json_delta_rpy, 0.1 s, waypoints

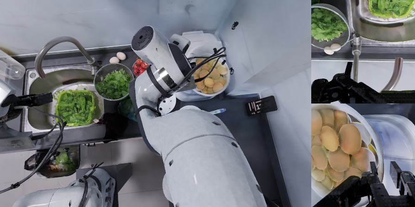R 417 -243 249, 3 -47 -88, 3 88 -47, 25. L 343 276 386, 45 -2 -90, -1 100 -3, 88. Camera 150 -88 913, 24 -3 -97, -11 -99 0

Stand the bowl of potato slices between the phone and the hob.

{"right": {"position": {"x": 0.6, "y": -5.1, "z": -9.1}, "rotation": {"roll": -0.6, "pitch": 0.3, "yaw": 0.0}}}
